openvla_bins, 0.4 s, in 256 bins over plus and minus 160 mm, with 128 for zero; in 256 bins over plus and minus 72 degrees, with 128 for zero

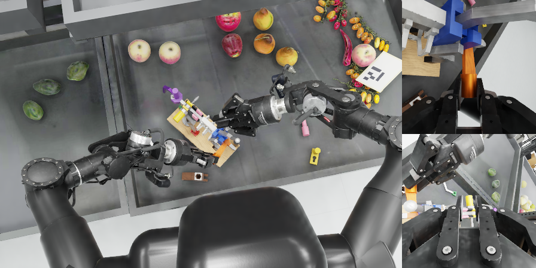R 50 -34 1002, -83 19 53, -48 -72 -50, 21. L 33 72 1104, 73 15 66, 60 32 -73, 22. Camera 1314, 0 -23 -97

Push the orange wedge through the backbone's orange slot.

128 128 128 128 128 128 59 128 126 128 125 131 127 59
